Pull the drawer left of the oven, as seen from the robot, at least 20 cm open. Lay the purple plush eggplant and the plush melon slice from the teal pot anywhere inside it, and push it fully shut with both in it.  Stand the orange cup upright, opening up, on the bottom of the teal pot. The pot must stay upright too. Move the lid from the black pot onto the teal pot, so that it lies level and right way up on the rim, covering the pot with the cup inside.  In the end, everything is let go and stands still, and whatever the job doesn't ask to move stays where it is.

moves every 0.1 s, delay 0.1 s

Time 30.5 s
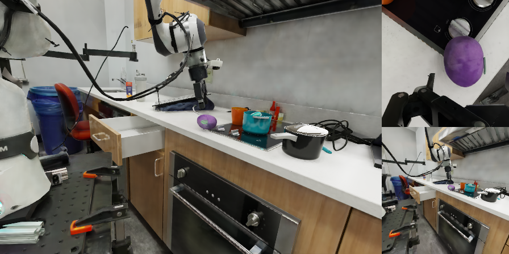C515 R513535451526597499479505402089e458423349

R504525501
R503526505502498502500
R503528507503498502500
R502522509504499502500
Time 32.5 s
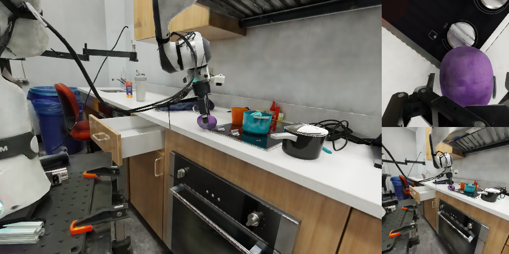C515 R517549450525597499482503402089e465430352

hold
hold
hold
hold
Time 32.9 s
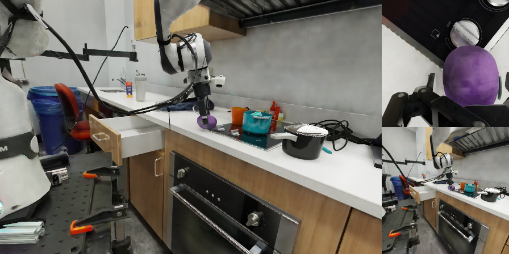C515 R517550451524597500482505402089e465431352

R500499499
R500499498
R500499498
R500499498
R500499498
R500499498
R500499498500500499460
R500499498500500499460
R499499498500500500460
R499499498500500500460
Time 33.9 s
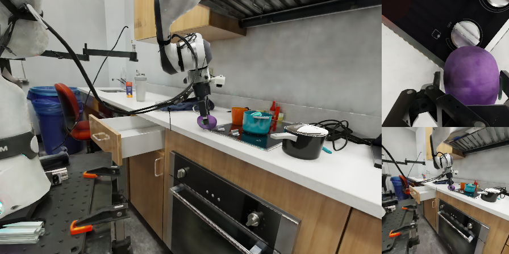C515 R517550451525597500482505402072e465431352

R499499498500500500460
R499499498500500500460
R499499498500500500460
R499499498500500500460
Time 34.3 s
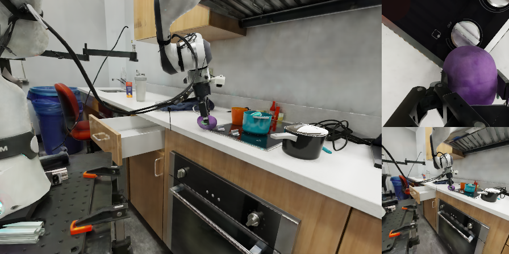C515 R517550451525597500482505402061e465431352

R499499498
hold
hold
hold
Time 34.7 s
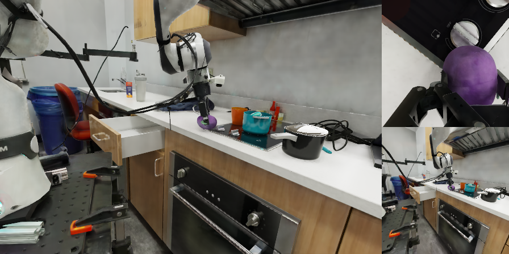C515 R517550451525597500482504402061e465431352

R499487500
R499474501501501501490
R494469508506505507490
R488468514510508512490
